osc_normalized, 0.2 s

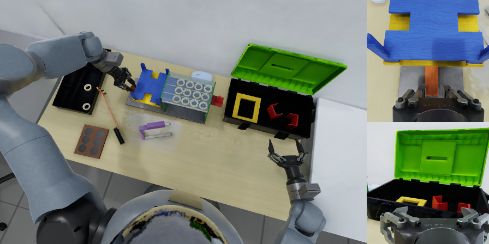R 419 -331 117, 93 27 -26, 28 -96 0, 103. L 506 353 51, 0 -35 -94, -100 0 0, 30. Camera 124 8 948, 30 8 -95, 25 -97 0

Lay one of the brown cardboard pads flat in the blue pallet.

[0.000, 0.000, 0.000, 0.000, 0.000, 0.000, -1.00, 0.004, 0.002, 0.001, 0.000, -0.002, -0.008, 0.35]
